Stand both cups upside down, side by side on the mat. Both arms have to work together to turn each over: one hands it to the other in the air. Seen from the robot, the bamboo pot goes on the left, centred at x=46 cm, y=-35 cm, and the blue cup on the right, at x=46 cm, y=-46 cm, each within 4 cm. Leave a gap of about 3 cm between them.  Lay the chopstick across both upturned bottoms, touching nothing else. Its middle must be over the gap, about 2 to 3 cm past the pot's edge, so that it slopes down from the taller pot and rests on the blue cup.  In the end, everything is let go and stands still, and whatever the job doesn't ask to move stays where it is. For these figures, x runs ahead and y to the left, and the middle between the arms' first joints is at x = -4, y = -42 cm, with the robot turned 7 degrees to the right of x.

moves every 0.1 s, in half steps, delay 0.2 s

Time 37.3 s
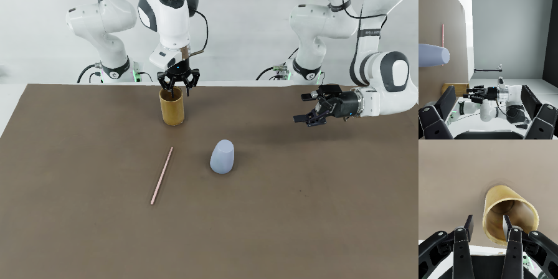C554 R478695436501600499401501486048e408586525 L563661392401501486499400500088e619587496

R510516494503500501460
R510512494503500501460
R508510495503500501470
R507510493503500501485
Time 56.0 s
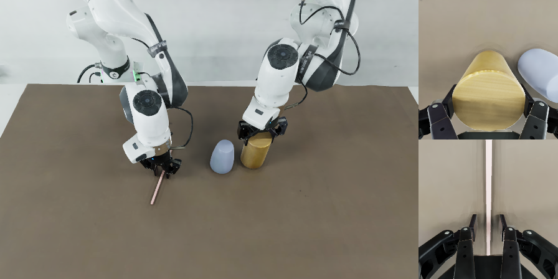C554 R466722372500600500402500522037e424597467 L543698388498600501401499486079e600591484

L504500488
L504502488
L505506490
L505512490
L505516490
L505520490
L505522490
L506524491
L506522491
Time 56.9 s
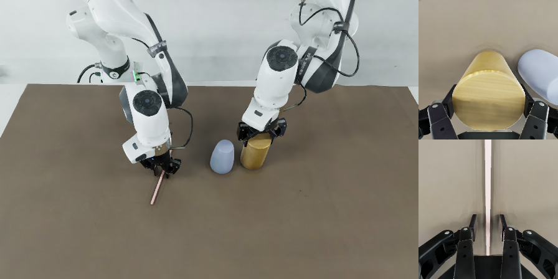C554 R466722372500600500402500522037e424597467 L543699387499600502401499486079e600591484

L500500500500500500490
hold
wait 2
L500500500500500500514
L500500500500500500510
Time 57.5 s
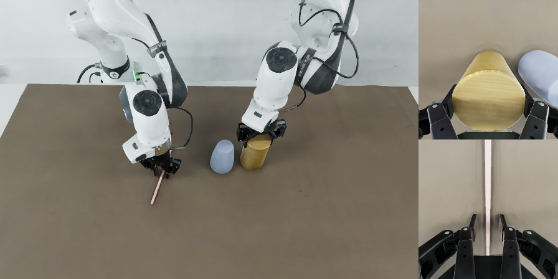C554 R466722372500600500402500522037e424597467 L543700387499600502401499486079e600591483

R500500500500500500464 L500500500500500500510
R500500500500500500464 L500500500500500500507
R500502500500500500466
R503504501500500500482
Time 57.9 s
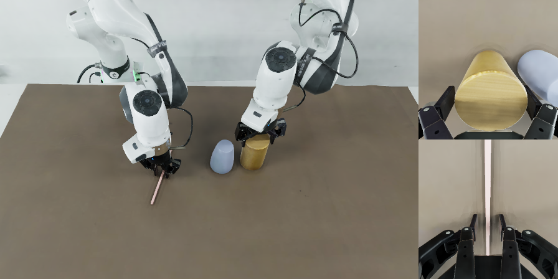C554 R465722372500600500402499522019e424597467 L542700388499600501401499486088e600591483

R504504502
R503504501
R503504501 L500494500
R503502501 L500488500
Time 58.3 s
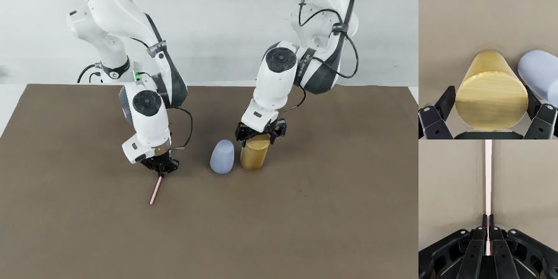C554 R465722372499600500402499522005e424597467 L543700387499600501401499486088e600591484

R503500501 L500468500
R504498502 L501450502
R508456502501512497496 L503426505
R514416503502522496496 L504410507
R520366502503536493496 L518404510
R525326506504542491496 L530406514
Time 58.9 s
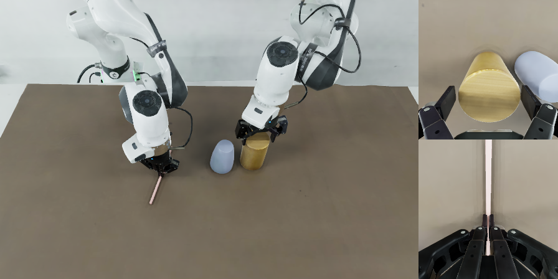C554 R465721372499600501403499524005e423597468 L542694386499600501401499486088e600591485

R535316511504548488496 L565420518
R546320516506552487496 L596432522
R570354522507554484496 L632446526
R596386525507556484496 L652456533
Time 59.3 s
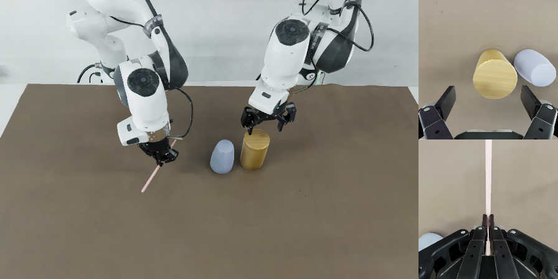C554 R467695372501600503412499548005e420593473 L549679386500600500401500485088e604588491

R631430532508558483496 L650466541
R654460539509562485496 L640470547
R672482542511564484496 L612476548503504505500
R681496538511564484496 L591480545503504505500
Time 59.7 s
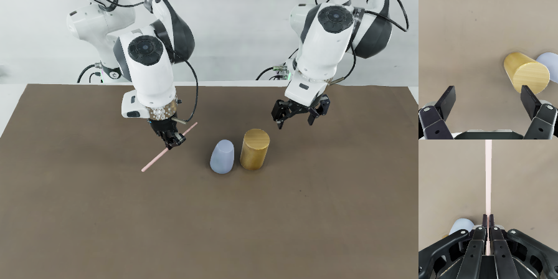C554 R480681375507600504431502572005e421592476 L571673387501600500401501484088e609586498

R686502535510564482496 L559488539503504505500
R688502529510566482496 L539494532
R674504526508560483496 L518500529
R660506523508556483496 L506504525
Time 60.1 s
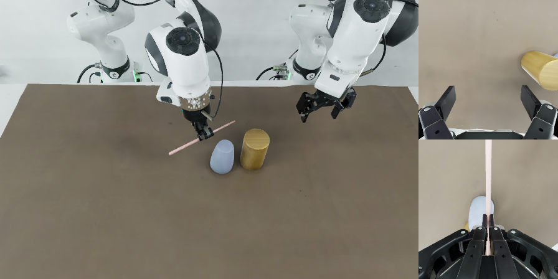C554 R502681381512599505455501589005e426594475 L583669389500600500401500484088e612585504

R619514513505540485496 L500504523
R584522507503526486496 L499504522
R550528502503514489496 L501502521
R533530501503506489496 L501502521
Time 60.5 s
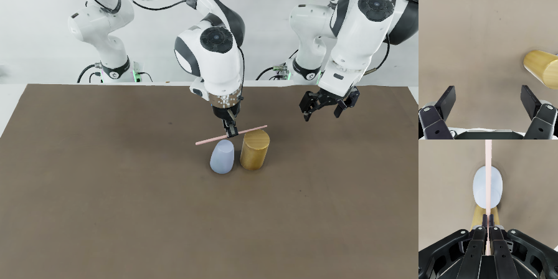C554 R521684385517599504480500598005e433598473 L585669390500600500401500484088e612585505

R525526503501504490496 L502500518
R524522504501502490496 L502500518
R521514508501502490496 L501500516
R521508511501502490496 L501500516
